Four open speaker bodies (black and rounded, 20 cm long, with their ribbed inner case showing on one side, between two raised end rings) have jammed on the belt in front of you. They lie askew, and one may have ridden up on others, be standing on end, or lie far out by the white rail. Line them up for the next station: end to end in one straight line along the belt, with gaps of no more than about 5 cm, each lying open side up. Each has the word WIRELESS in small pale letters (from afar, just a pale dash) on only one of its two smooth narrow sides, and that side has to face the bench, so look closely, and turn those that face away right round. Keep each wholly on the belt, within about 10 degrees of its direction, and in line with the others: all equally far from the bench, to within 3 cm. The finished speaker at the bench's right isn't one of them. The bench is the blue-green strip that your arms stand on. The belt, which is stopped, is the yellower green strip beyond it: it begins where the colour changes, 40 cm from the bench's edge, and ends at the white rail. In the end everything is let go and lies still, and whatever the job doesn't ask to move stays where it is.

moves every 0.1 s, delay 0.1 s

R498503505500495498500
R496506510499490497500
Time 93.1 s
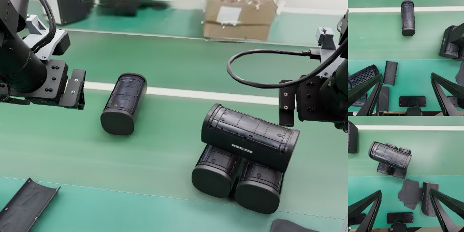C540 R558587347505588548599501489098 L448591365506588547599501486098

R493511517499484495500
R490514523499478493500
R487515527500474492500
R486513529501472491500
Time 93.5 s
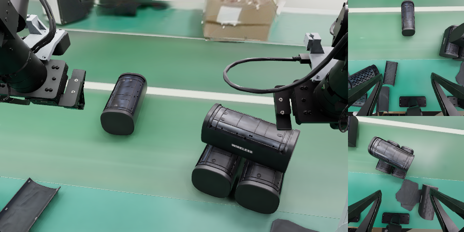C540 R556591351502589545600496503098 L448591365506588547599501486098

R486512529503472492500
R485513530503471492500
R485513529503471492500
R484513530504470492500
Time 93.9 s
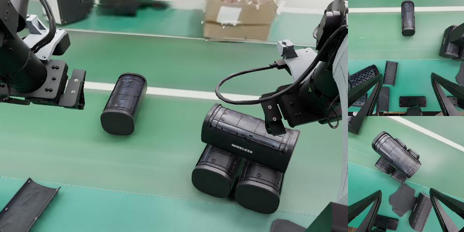C540 R554596359498590544595488528098 L448591365506588547599501486098

R483513530504470493500
R483513529504470493500
R483514529505470493500
R482514529505470493500
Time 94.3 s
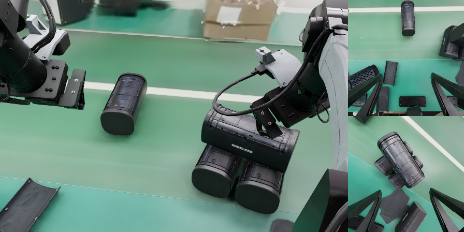C540 R551601367493590544584481551098 L448591365506588547599501486098

R482515529505470494500
R482514528505471494500
R484510522504477496500
R485508518503481498500
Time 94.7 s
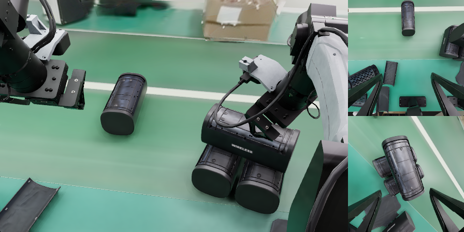C540 R548606374489590543568476569098 L448591365505588547599501486098

R486508515502485499500
R487508514502487500500
R488506513502489500500
R488505512502490501500
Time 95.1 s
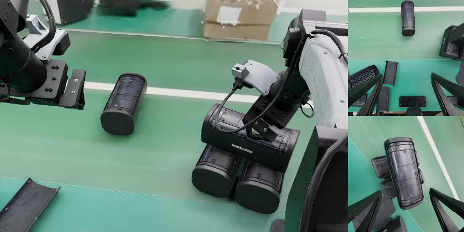C540 R547610376487590541561475575098 L448591365505588547599501486098

R488505511501491501500
R488505511500491501500
R488505511500492501500
R489502510501492502500
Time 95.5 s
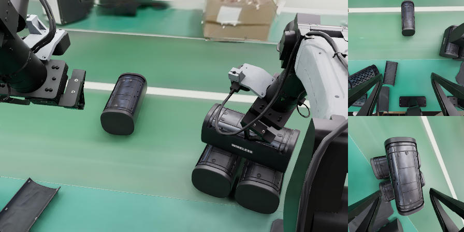C540 R546613378485591538557476578098 L448591365505588547599501486098

R491496509503494502500
R491493508504495502500
R492492507504495502500
R492493507503495502500
